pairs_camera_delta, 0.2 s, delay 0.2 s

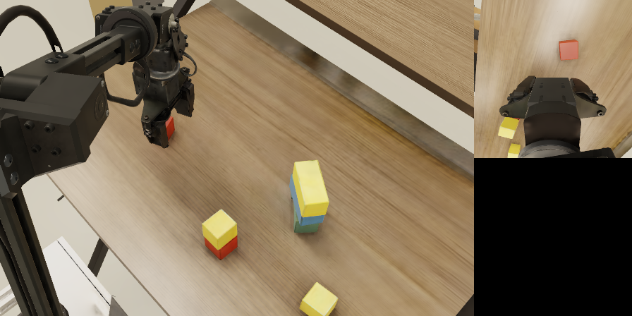R -85 -46 674, -1 60 80, 44 -71 54, 49. Camera 592, 0 -59 -81

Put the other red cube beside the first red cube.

position x=-25 y=-24 z=+37 rotation rx=+0.1 ry=-2.6 rz=-3.6 grip=+1
